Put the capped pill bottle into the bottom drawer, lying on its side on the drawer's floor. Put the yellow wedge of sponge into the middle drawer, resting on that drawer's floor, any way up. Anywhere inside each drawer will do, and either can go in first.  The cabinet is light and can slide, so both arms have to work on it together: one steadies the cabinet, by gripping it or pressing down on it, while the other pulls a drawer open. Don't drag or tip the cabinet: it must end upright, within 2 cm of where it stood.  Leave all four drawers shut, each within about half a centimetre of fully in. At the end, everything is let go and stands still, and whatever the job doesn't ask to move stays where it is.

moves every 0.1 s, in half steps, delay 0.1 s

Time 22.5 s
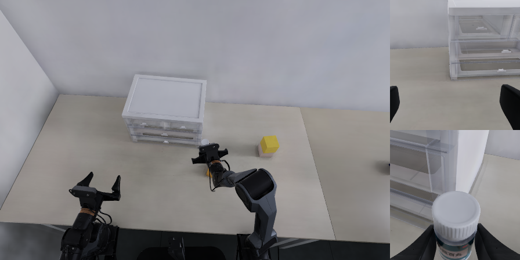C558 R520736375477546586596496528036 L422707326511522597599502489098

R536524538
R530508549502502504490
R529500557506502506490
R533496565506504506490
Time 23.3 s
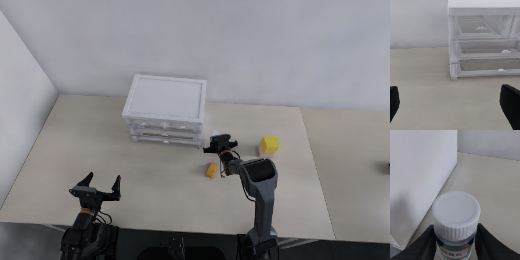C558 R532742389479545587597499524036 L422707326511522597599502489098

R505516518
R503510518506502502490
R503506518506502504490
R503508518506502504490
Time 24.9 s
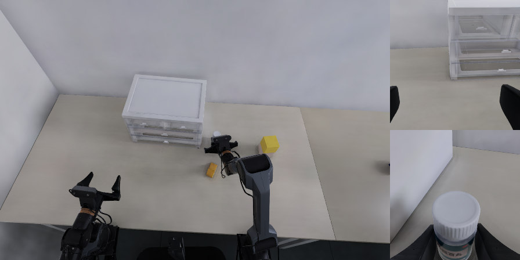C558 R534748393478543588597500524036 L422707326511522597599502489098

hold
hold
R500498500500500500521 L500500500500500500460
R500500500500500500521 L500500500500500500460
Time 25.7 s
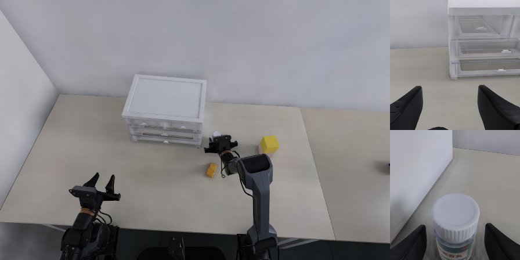C558 R534747393478543588597500524056 L422707326511522597599502489053

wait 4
R505476482
R508450466
R510446460
R513434469 L531474519496512490500
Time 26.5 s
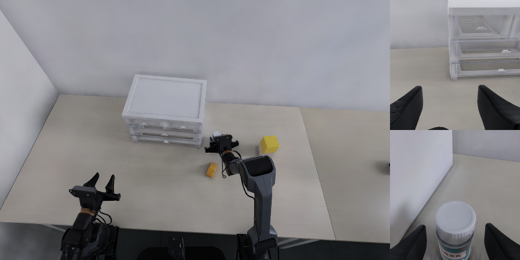C558 R534742391478541588597500524056 L422707326511522597599502489053

R517422481496504498500 L560446539491524482500
R514426509496504498500 L570434553491526478500
R511436532496504498500 L565434559495520478500
R510444552498506498500 L557448562493514480500
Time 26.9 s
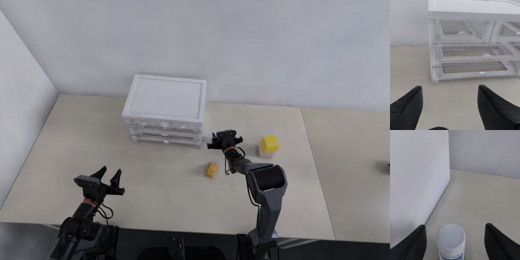C558 R536729391479541589597500523056 L430701332524527593597494477053

R506460540 L540464544495508486500
R506456536 L540476548493506486500
R504448540 L545486558491504488500
R504434546496502498500 L553486570489504486500
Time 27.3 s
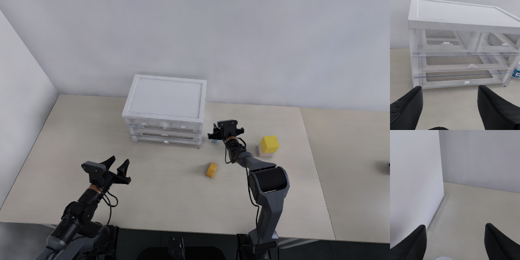C558 R537721399482541589598500520056 L437697340531530590595487472053

R504448534 L540484554493502488500
R497446528 L540496554494498490500
R495442530 L545510560492496494500
R492430534496500498500 L551518568490496496500
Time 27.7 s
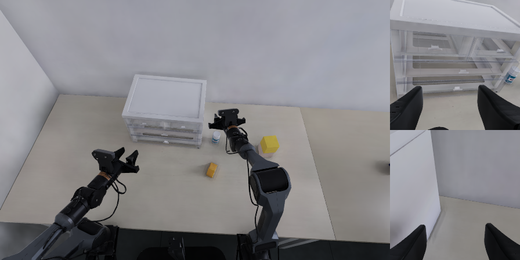C558 R538712406483542589598500519056 L445697349534534587594480471053

R495444526 L536510554494494498500
R485446519494498496500 L534520551494494500500
R473444515490494496500 L538532550492494504500
R465434518488492495500 L545542556490492504500
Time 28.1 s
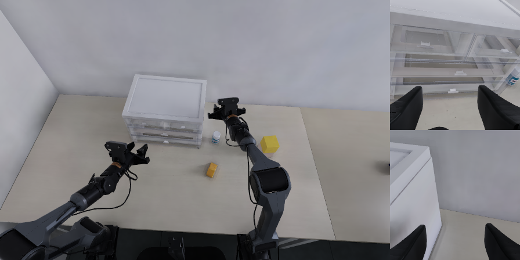C558 R536702411483543588598500519056 L452702358533540586594478474053

R468452511490494496500 L534530545494494502500
R454468500486492495500 L532538539494492504500
R438478493482488495500 L536548538494492508500
R426476491478484493500 L540560542492492510500
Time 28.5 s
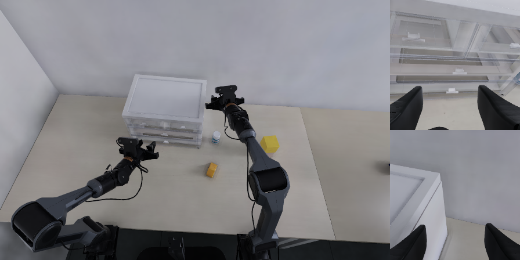C558 R531691414481547586598500522056 L458709364529546584596480478053

R440480491484486493500 L529544533494492508500
R435488481484486493500 L527548527494492510500
R427494473482484493500 L529558525495492512500
R416496468478482491500 L531572525493490516500
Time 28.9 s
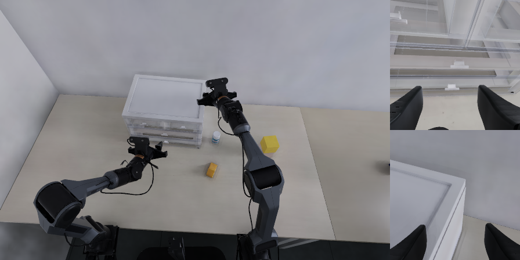C558 R522686413476555580596500528056 L463719369523551583597485483053

R433498473482484493500 L523556519495492512500
R434500467482484493500 L519558513497492514500
R430504459482484491500 L519566511497492516500
R424504451480482491500 L523576511495492520500
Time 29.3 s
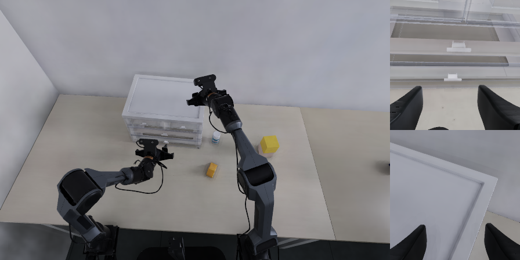C558 R510684409472562573593500536056 L467730371515556581599493487053

R436504459484484493500 L516558509497494514500
R449530474486488493500 L508530506498496508500
R460552490490490494500 L502508506
R466564498492492494500 L502500506
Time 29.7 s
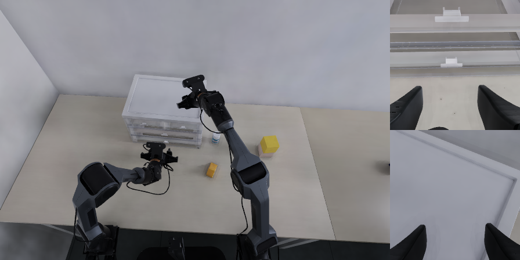C558 R501685405469568566590500543056 L469739372508560580599500490053

R476548497494494496500 L502500504
R482542495496496496500
R488538493
R490536492
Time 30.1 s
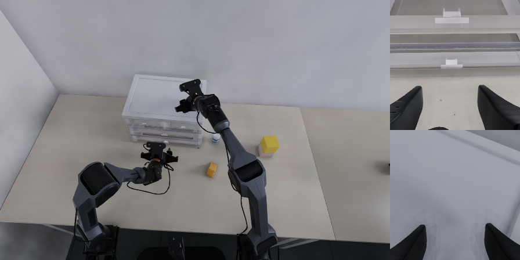C558 R499693405469571563590500544056 L469739372508559580600500490053

R490532492
R492522494
R492522492
R494526490
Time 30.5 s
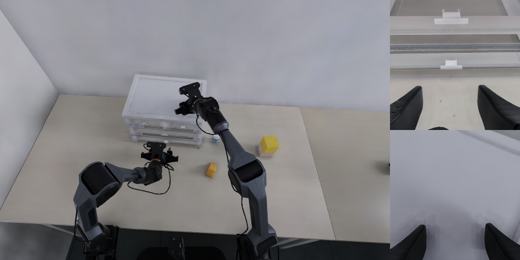C558 R498696406469570564590500544056 L470739373508559580600500490053

R494530490
R493536488496496496500
R495538488494496496500
R495536486494496496500
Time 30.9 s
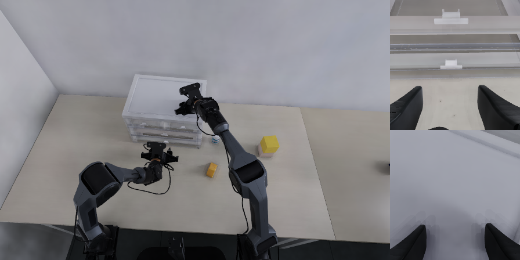C558 R498696406468568565590500544056 L470739373508559580600500490053

R495536486492496494500
R495536486492496494500
R495536486492496492500
R495536486490496492500
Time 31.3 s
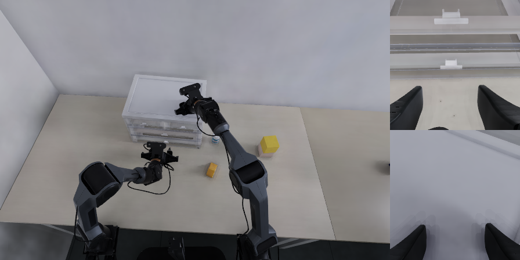C558 R498696406467567566590500544056 L470739373508559580600500490053

R497536486490498494500
R497534488492498494500
R497532488492498494500
R497532488492498494500
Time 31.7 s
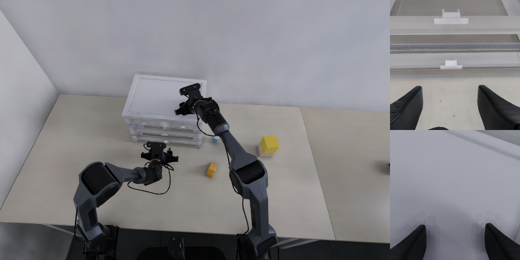C558 R498696406467567566590500544056 L470739373508559580600500490053

R497532488490498494500
R497532488490498494500 L503512518
R497532488490498494500 L505522530502500500500
R497530488492498494500 L506526536
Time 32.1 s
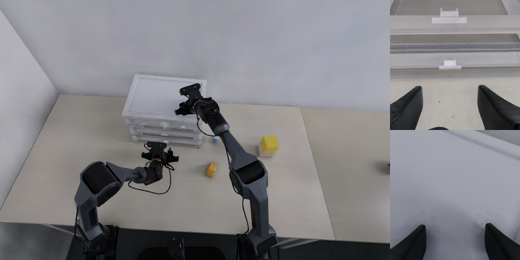C558 R498696406467567566590500544056 L470741374508559580599501490053

R498530490492498494500 L501518528
R497530488492498494500 L499510526
R497532488490498494500 L501506526
R497532488490498494500 L501506526
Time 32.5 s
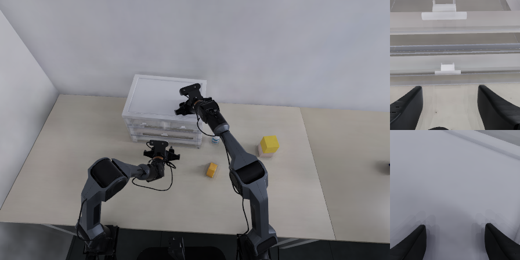C558 R498696406467567567590500544056 L471744378507559581599501490053

R497532488492498494500 L501506522
R497530488492498494500 L501508520502500498500
R497532488492498494500 L501508518
R497532488490498494500 L501508518
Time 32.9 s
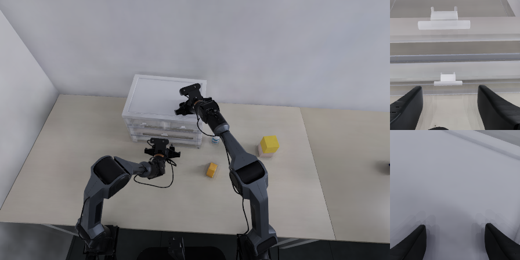C558 R498696406467567567590500544056 L471745381507558581600501490053

R497532488490498494500 L499504516
R497532488490498494500 L499500512
R497530488492498494500 L498500506
R498530490492498494500
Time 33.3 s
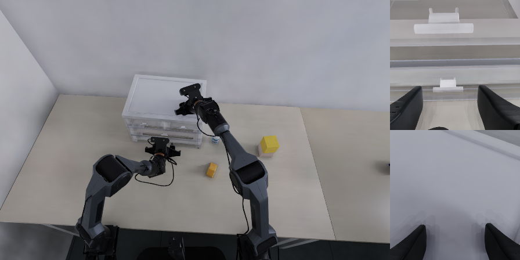C558 R498696406467567567590500544056 L472746383507557582600501490053

R497530488492498494500
R497532488490498494500
R497532488490498494500
R497532488490498494500
